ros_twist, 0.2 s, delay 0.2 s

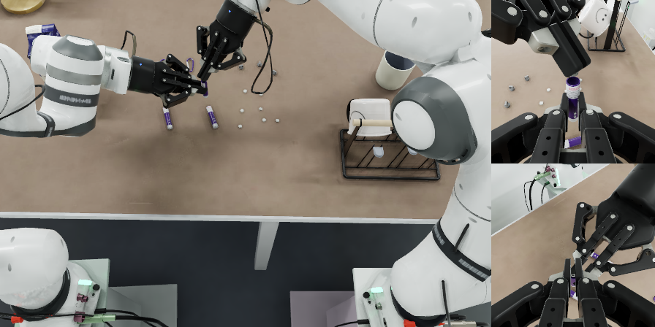R 425 65 182, -56 50 -66, 66 75 0, 7. L 422 76 133, 6 -91 -41, -100 -6 0, 12. Camera -146 -27 998, 40 0 -91, 2 -100 1

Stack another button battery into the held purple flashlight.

right_twist: {linear: {x: 0.004, y: 0.003, z: -0.004}, angular: {x: 0.01, y: -0.02, z: 0.00}}
right_gripper: {position: 0.029}
left_twist: {linear: {x: 0.000, y: 0.000, z: 0.000}, angular: {x: 0.00, y: 0.00, z: 0.00}}
left_gripper: {position: 0.000}
